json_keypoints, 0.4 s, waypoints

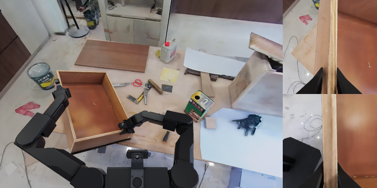R 341 127 168, -30 72 -63, 92 40 3, 17. L 549 527 331, 48 36 -80, 46 -88 -12, 22. Camera -88 -12 1278, 57 -1 -82, 0 -100 1
{"right": {"points": [376.8, 41.0, 243.3, 324.3, 119.8, 167.3, 357.9, 134.6, 168.2]}, "left": {"points": [492.0, 483.8, 427.3, 558.8, 508.0, 328.3, 539.6, 545.2, 333.4]}}

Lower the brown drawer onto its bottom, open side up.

{"right": {"points": [369.0, 56.8, 246.9, 325.9, 133.9, 165.1, 344.2, 142.1, 165.7]}, "left": {"points": [480.3, 505.2, 421.0, 548.7, 531.8, 325.5, 539.6, 549.6, 326.1]}}
